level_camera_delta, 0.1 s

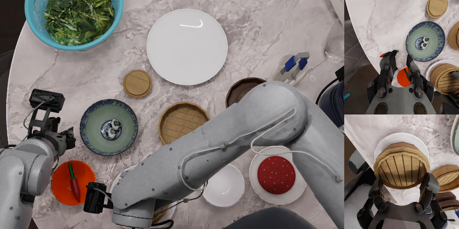R -75 1076 35, -3 100 4, 13 -4 99, 105. L -263 1023 193, 9 87 49, 98 0 -18, 24. Camera 1153, 0 98 22, 100 0 0

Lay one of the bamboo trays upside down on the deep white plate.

R500501500500500499516 L500500500500500500501
